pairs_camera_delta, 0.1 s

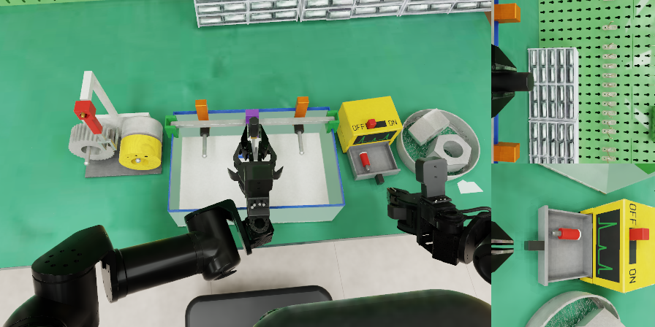R 354 75 855, -10 -26 96, 99 -14 7, 3. L 18 -68 764, -3 -91 42, 100 -3 1, 20. Camera 862, 0 -42 -91

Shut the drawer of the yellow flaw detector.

R: position x=+0 y=+0 z=+0 grip=-2 | L: position x=-1 y=-2 z=-1 rotation rx=+0.2 ry=-0.1 rz=-0.2 grip=-20
